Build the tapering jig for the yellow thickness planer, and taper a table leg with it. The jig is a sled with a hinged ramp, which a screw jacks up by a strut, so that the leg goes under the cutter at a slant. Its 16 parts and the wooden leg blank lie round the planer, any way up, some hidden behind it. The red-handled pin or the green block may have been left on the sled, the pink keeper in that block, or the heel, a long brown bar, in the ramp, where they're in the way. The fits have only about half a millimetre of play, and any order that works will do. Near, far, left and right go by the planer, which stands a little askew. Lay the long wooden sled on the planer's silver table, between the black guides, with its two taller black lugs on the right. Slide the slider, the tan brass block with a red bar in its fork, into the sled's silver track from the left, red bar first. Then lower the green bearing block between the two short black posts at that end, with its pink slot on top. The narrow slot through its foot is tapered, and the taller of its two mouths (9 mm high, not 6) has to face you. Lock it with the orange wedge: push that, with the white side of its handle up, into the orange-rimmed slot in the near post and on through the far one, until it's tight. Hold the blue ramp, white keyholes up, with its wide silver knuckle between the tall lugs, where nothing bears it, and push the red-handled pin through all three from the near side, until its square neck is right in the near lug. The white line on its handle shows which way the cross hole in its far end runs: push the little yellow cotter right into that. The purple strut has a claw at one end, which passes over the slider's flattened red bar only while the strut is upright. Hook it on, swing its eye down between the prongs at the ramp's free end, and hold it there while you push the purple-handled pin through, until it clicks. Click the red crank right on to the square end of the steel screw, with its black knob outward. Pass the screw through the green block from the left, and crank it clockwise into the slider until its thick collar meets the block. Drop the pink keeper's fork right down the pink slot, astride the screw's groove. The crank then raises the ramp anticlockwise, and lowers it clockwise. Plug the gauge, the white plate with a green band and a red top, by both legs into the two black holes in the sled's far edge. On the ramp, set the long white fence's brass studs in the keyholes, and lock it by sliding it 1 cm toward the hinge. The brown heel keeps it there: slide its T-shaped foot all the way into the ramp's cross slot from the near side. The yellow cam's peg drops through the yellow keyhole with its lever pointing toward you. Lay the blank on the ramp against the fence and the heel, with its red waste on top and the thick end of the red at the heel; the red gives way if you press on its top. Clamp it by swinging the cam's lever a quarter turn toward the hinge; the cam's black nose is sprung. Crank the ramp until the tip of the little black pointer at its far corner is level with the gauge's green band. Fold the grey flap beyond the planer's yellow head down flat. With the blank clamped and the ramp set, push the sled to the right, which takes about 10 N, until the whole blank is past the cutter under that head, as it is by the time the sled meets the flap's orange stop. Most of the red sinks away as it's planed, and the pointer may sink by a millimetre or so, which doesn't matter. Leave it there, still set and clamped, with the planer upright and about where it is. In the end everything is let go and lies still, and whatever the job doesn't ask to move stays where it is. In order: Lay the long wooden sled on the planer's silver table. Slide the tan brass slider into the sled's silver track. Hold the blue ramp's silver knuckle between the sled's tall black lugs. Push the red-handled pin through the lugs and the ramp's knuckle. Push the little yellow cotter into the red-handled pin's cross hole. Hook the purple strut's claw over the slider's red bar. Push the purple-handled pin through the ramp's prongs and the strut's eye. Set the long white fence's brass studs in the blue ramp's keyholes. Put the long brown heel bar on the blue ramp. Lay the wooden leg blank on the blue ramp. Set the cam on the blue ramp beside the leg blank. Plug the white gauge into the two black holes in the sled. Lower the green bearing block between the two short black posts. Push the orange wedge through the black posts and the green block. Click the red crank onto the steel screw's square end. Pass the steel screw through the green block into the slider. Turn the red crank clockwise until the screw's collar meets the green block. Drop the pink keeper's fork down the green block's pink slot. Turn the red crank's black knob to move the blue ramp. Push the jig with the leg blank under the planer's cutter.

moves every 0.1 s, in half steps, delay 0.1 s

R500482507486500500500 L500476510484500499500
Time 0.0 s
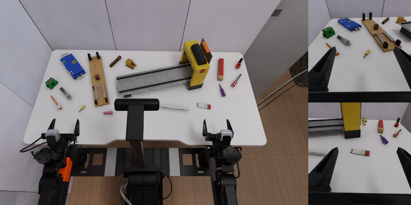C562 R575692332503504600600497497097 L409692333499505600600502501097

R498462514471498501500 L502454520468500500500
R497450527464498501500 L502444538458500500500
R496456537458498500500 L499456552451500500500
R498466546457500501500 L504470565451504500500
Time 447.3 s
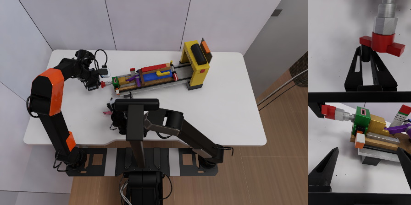C562 R464704371482514597594474521096 L434708389517594528525523406013

hold
L501492502
L501482504
L502476506
L502476503
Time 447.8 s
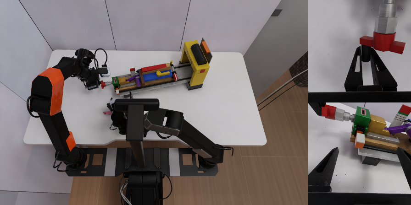C562 R464704371482514597594474521096 L434706389517595528524523406013

L503476500
L502476499503500500500
L504476495
L504476492
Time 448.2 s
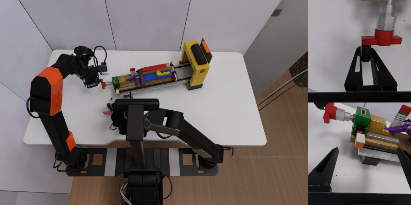C562 R464704371482514597594474521096 L434703389517595527524523406013

L505478487
L506480484
L506482481
L506484481
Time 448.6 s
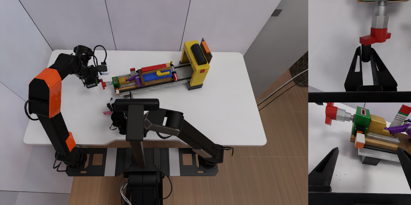C562 R464704371482514597594474521096 L435700387517594528524523406013

L508488480
L509490482
L510494479
L508498477
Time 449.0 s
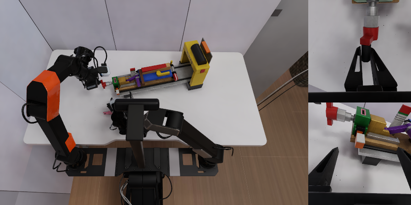C562 R464704371482514597594474521096 L436699384517594528525524406013

L508502477
L508506480
L507510483
L506512484
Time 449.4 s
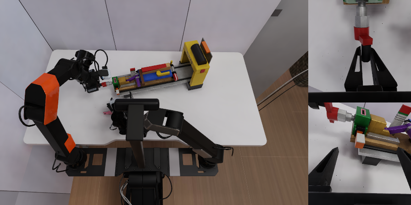C562 R464704371482514597594474521096 L437701380517594528524524406013

L506512488
L505514489
L504516495
L503518498
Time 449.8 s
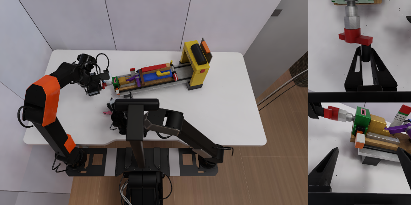C562 R464704371482514597594474521096 L438704378517595527524523406013

L501518502
L501516504
L500516507
L501518512
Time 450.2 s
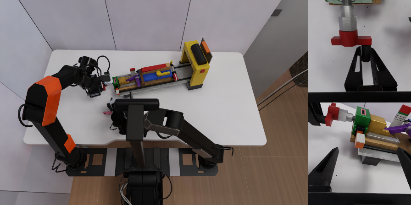C562 R464704371482514597594474521096 L438707378518594528524524406013

L499516516
L498512518
L498510521
L498508521
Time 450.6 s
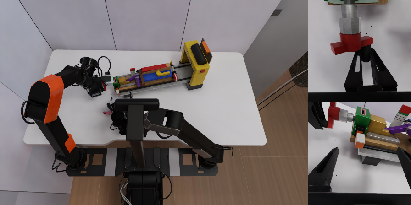C562 R464704371482514597594474521096 L438710381517595528524523406013

L496506522
L496502522
L496498522
L496496522
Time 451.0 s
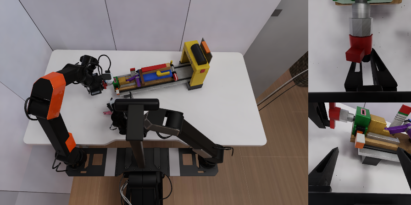C562 R464704371482514597594474521096 L438711384517594528524523406013

L498492521
L497488519
L498486518
L499484516
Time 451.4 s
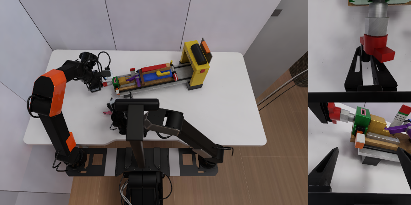C562 R464704371482514597594474521096 L437709388517594528524524406013

L501482512
L500480510
L502478506
L503478505
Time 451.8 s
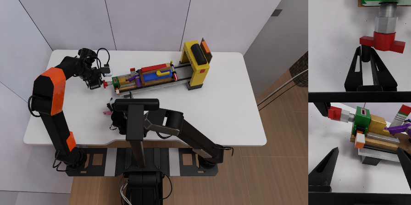C562 R464704371482514597594474521096 L437706390517594528524524406013

L503478500
L503476498
L504476495
L504478492
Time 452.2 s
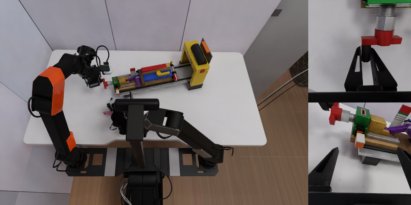C562 R464704371482514597594474521096 L437703390517595527524523406013

L506480488
L507480485
L509482482
L510484479
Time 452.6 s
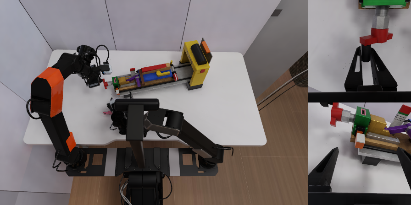C562 R464704371482514597594474521096 L437700388517595528524523406013

L510486479
L510490479
L511494478
L511498478
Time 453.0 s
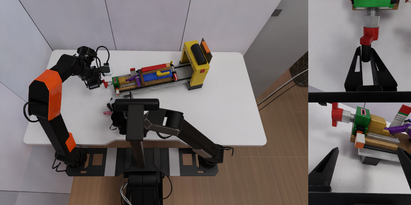C562 R464704371482514597594474521096 L438699384517594528525524406013

L509498484
L508500487
L506502488
L506504488
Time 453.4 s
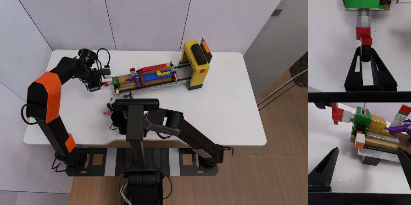C562 R464704371482514597594474521096 L439700382517594528524523406013

L508506490
L506506491
L504506492
L505502497
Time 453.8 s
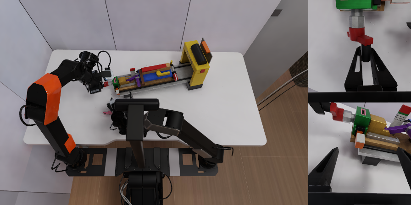C562 R464704371482514597594474521096 L440702380517595528524523406013

hold
hold
hold
hold
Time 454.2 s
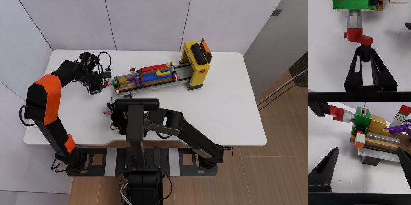C562 R464704371482514597594474521096 L440702379517595528524523406013

hold
hold
hold
L502506496500500497500
L503512491498500494500
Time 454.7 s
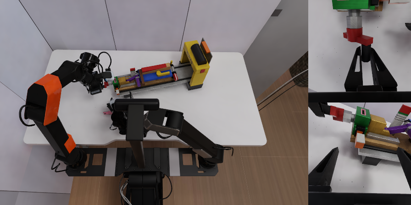C562 R464704371482514597594474521096 L440702379517594528524524406013

L503516493
L502520496499500498500
L502520499
L500520503
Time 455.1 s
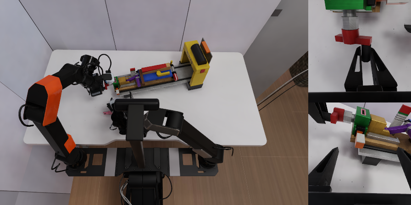C562 R464704371482514597594474521096 L441705379519594528525523406013

L498520504
L500522507
L498520511
L496520512
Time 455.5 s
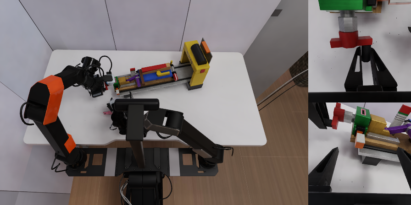C562 R464704371482514597594474521096 L441708380519594528525523406013

L497516517
L497512519
L495510521
L495508521
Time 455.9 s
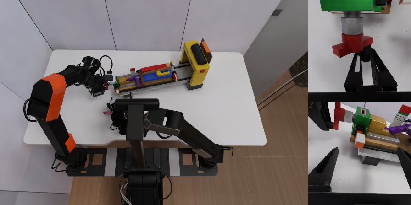C562 R464704371482514597594474521096 L441711382518594528525523406013

L495502521
L493500522
L495496521
L495494521
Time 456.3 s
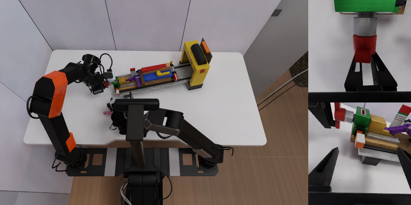C562 R464704371482514597594474521096 L440711386518594528525523406013

L495490518
L496488515
L498488511
L498486511
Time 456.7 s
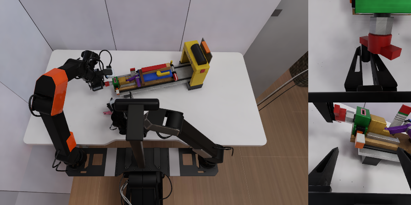C562 R464704371482514597594474521096 L439708389518594528525524406013

L499484506
L500482503
L500482500
L502482499
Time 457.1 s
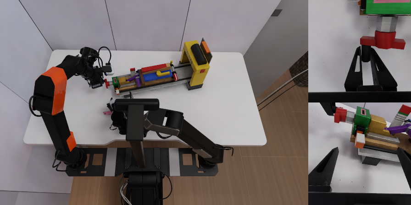C562 R464704371482514597594474521096 L439705390518594528525523406013

L502482496
L503482493
L503482491
L504484488
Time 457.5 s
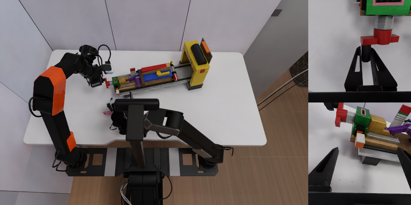C562 R464704371482514597594474521096 L439702390518594527525523406013

L505484482
L505486479
L504492485
L505494487
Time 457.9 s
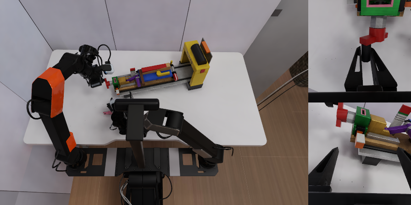C562 R464704371482514597594474521096 L440700387518594528525523406013

L506494484
L505494487
L506498484
L506500481
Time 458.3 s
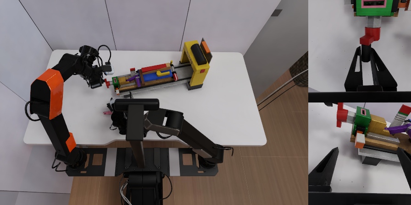C562 R464704371482514597594474521096 L441699386518594528525523406013

L507500483
L505500487
L503500493
L504502495
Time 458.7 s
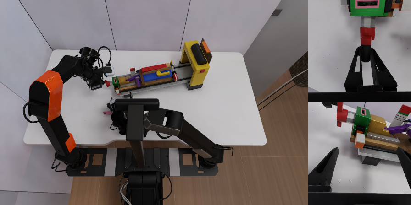C562 R464704371482514597594474521096 L441699384518594529525524406013

L502502496
L502500496
L502502496
L502502496
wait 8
L502500496
L503500493
L504502492
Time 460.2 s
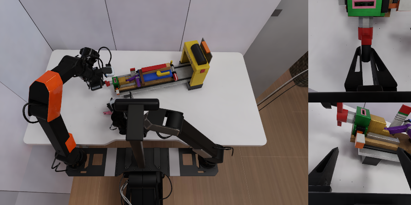C562 R464704371482514597594474521096 L442699383519594527525523406013

L503502493
hold
L500498503
L499496506
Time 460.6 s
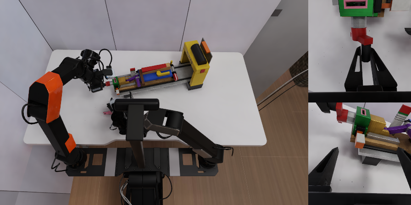C562 R464704371482514597594474521096 L442700381519595526524522405013

L499496506
L499496506
L499496506
L499498506
L498498504
L498498504
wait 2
L500498503501500502515
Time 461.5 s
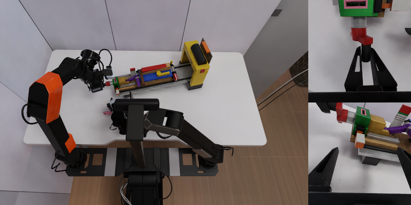C562 R464704371482514597594474521097 L442700381519594527525522406013

L500500503501500502515
L496502498500500503510
L492504496
L495504496
